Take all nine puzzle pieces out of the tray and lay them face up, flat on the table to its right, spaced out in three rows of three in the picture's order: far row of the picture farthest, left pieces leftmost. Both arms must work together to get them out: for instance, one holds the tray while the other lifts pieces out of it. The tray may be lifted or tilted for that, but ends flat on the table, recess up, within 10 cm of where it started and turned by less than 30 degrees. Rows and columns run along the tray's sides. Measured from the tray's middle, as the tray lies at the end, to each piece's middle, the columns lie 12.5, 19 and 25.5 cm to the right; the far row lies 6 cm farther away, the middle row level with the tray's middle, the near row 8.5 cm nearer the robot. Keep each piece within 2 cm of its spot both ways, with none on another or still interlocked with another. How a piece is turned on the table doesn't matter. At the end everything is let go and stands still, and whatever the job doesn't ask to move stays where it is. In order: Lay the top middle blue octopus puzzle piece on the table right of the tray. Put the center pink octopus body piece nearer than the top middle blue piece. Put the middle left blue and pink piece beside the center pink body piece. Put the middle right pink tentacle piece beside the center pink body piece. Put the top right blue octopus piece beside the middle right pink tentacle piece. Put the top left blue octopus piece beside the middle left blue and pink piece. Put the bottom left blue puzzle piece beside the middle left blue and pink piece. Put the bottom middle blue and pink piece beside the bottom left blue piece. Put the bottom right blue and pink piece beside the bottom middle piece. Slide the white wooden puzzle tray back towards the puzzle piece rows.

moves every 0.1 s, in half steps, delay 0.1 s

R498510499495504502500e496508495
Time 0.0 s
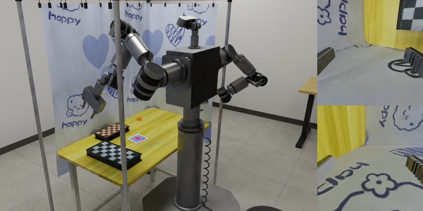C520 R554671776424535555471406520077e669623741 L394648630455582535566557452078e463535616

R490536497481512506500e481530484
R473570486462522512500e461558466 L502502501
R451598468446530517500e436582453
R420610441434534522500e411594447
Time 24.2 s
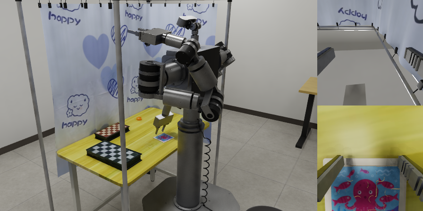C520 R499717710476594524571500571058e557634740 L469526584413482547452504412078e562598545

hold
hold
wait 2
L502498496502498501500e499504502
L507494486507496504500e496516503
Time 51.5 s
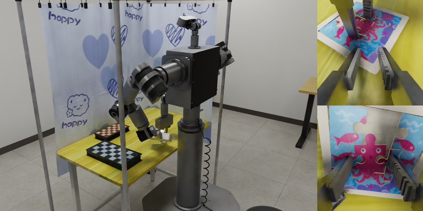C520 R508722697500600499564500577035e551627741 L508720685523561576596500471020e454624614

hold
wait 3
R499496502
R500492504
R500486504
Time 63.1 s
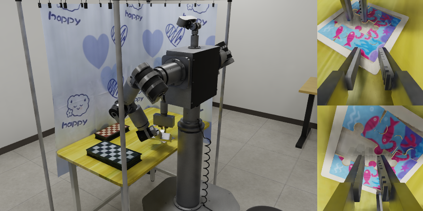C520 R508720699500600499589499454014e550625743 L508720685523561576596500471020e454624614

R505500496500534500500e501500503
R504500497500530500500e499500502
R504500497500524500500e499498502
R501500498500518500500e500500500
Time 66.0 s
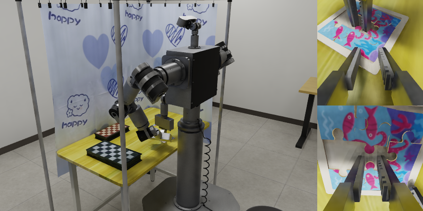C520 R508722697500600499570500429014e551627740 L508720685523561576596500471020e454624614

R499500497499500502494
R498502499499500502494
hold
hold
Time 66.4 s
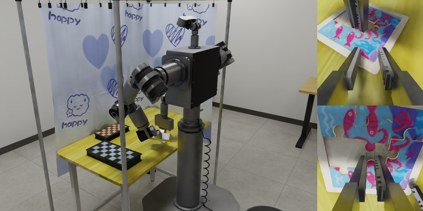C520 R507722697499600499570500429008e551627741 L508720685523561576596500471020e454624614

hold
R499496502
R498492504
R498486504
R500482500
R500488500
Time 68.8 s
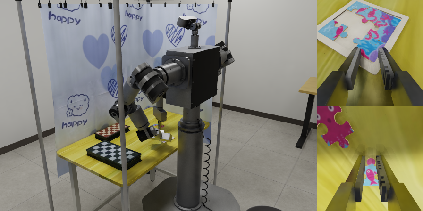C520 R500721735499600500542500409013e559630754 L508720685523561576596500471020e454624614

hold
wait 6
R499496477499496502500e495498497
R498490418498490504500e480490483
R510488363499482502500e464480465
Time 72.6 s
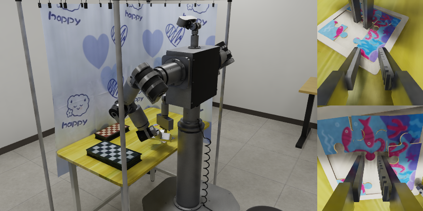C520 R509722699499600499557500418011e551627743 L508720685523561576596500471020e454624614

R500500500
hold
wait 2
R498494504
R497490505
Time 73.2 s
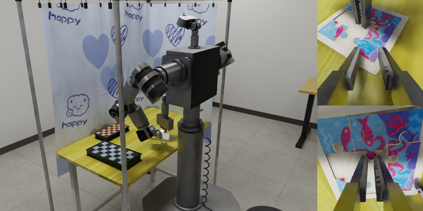C520 R509722699499600499557500418007e551627743 L508720685523561576596500471020e454624614

R500486504
R499482502
R499490502
hold
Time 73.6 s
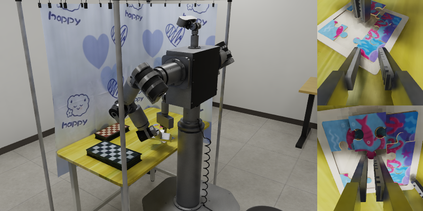C520 R509719699499600499558500418007e551626744 L508720685523561576596500471020e454624614

hold
hold
R496498500e500500500
R480490503498498504500e504504502
R463482510496496507500e509508505
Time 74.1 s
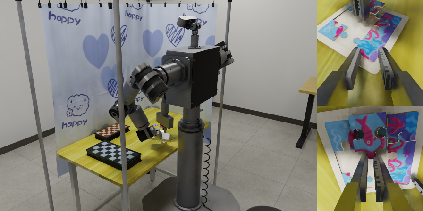C520 R508718700499600499557500418007e551626745 L508720685523561576596500471020e454624614

R450476519496496512500e512512506
R441470530495496513500e517516507
R439470547498498512500e521520507
R443472565499500511500e522522505
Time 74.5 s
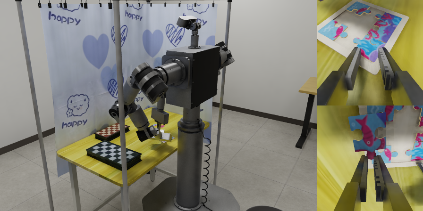C520 R494711707489599496560503420007e555629746 L508720685523561576596500471020e454624614

R458480582500500509500e529526506
R475490595502504505500e531528505
R495502605504504502500e532528503
R513514608504504497500e533528501
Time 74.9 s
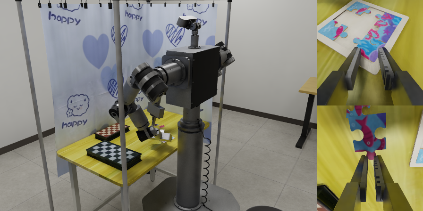C520 R488709727484599497560507420007e561635747 L508720685523561576596500471020e454624614

R533526605504506493500e532528499
R551534597504506488500e530526498
R560536583500504487500e529522497
R564536567500502487500e527520496
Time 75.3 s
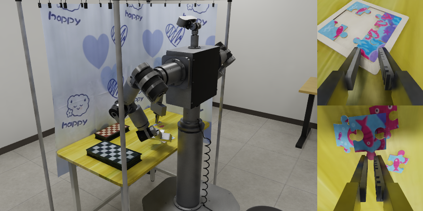C520 R496714746490600500558506419007e567640747 L508720685523561576596500471020e454624614

R559532551499502488500e522516496
R547524536498502490500e515512497
R528514519499502493500e508506497
R511506506e503502499
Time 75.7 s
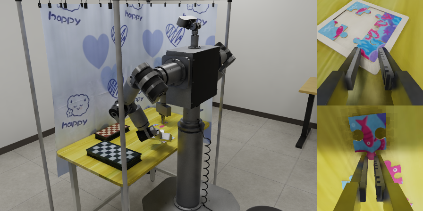C520 R507720757499600500557501418007e571643746 L508720685523561576596500471020e454624614

hold
hold
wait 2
R500500500500500500508
R500500500500500500508
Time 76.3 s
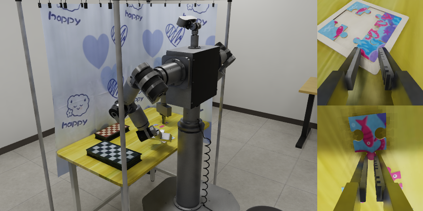C520 R508721757499600500557500417010e571643746 L508720685523561576596500471020e454624614

hold
hold
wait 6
R495496497501496503500e500500500
R478488491502488505500e496496503
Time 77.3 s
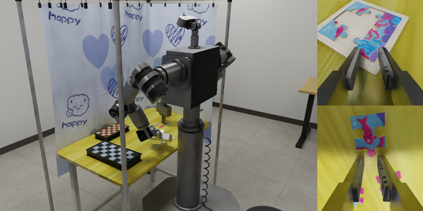C520 R508721757499600500557500418015e571643746 L508720685523561576596500471020e454624614

R458478481503476508500e487490507
R445466467504466513500e484486510
R436460453506456514500e481482510
R436460437506448514500e475478509
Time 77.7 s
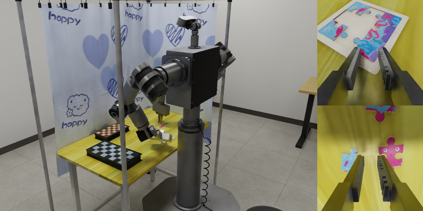C520 R497715750491600502576508436015e568641748 L508720685523561576596500471020e454624614

R443460423507442513500e475476509
R458468413508436511500e472474510
R474478403507432508500e472472510
R495490401508430502500e471472508
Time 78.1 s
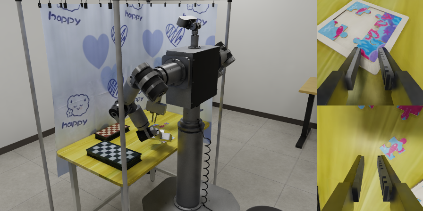C520 R487707730481598499596518480015e563635750 L508720685523561576596500471020e454624614

R519504404508430497500e473472504
R539518412507434495500e477474506
R559530425507438490500e479476505
R570534444508444489500e480478503
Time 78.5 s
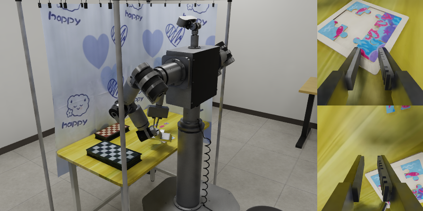C520 R493710713485599497595516526015e558630751 L508720685523561576596500471020e454624614

R575536460507450486500e483480502
R572534474506458485500e485484499
R564530486505468487500e488488501
R548522494504478488500e491490500
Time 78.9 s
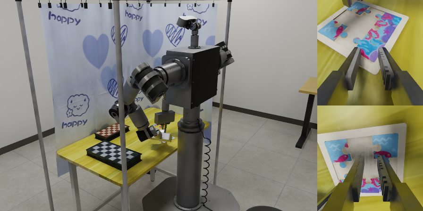C520 R511718704497600498579503561015e554626751 L508720685523561576596500471020e454624614

R528512499503488495500e496494500
R509504500e499498502
hold
hold
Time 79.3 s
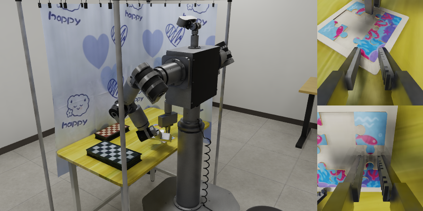C520 R515720704500600499575501566015e553625751 L508720685523561576596500471020e454624614

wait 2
R500502500
R503504499
R501504498
R501504498
R501504498
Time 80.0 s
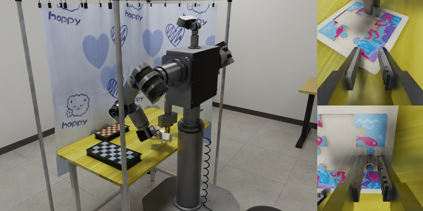C520 R514720704500600500575501566015e554626751 L508720685523561576596500471020e454624614

R501506498499500497500e510514494
Re510516494
hold
hold
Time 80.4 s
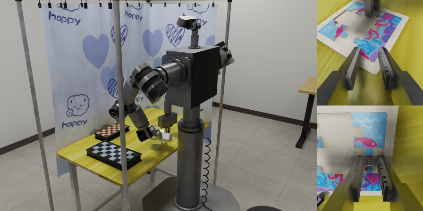C520 R514721704501600499576500566015e555627750 L508720685523561576596500471020e454624614

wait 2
R497498505
R494496508
R497498505
R501504498
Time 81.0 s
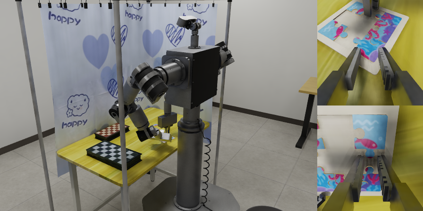C520 R514721704501600499575500566015e555627750 L508720685523561576596500471020e454624614

R500508496
R500506496
R500504496
R499504497
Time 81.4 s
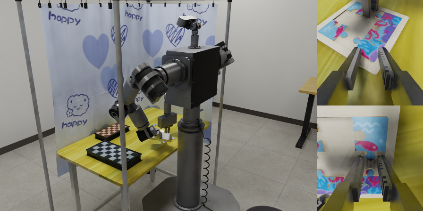C520 R514722704501600499576500565015e555628750 L508720685523561576596500471020e454624614

R501504498
Re508510497
Re507508499
R501502498500498500492
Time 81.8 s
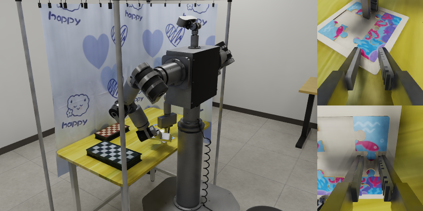C520 R514722704501600499576500565016e555628749 L508720685523561576596500471020e454624614

R500500500500500500492
R500500500
hold
hold
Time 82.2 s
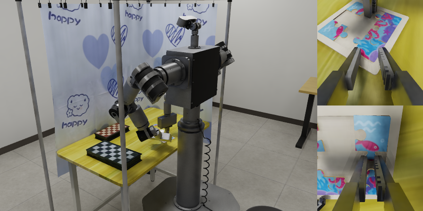C520 R514722704501600499575500566008e555628749 L508720685523561576596500471020e454624614

hold
R499496502
R500492504
R500486504
R499482502
R500488500
hold
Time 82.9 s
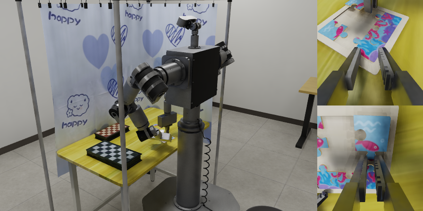C520 R514719704501600499575500566008e555628750 L508720685523561576596500471020e454624614

hold
hold
R493500510500506500500e501500503
R472500533501520503500e502498505
R449500564503538504500e503498508
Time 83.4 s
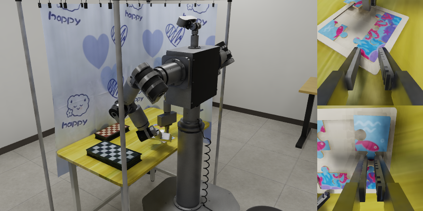C520 R512719706500600499577500563008e555628751 L508720685523561576596500471020e454624614

R436500593503554504500e503496511
R434500614501568503500e504496513
R444500629499574502500e503496515
R461500635499576502500e505496516
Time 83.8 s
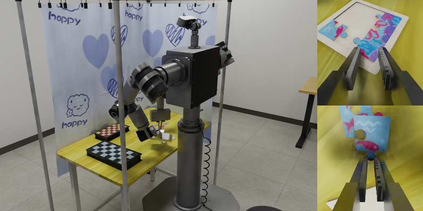C520 R498719732499600501599501516008e556627754 L508720685523561576596500471020e454624614

R480504634497576501500e507496517
R496506620496570498500e506496514
R509506599496560498500e503496511
R514508573496544498500e505498512
